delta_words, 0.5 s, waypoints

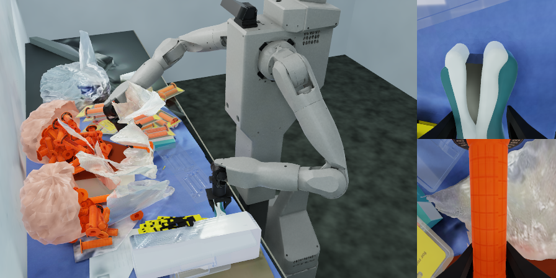R -377 1204 1714, 39 92 -6, -38 10 -92, 28. L 44 1261 1322, 0 100 1, 97 -1 22, 48. Base. Head 0 66. Camera 1316, 0 56 83, 100 0 0

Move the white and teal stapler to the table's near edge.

R right 28 up 49 away 31 tipnear 5 cw 8 tipleft 3 close 12 L right 27 down 2 near 6 cw 18 close 12 B500500500
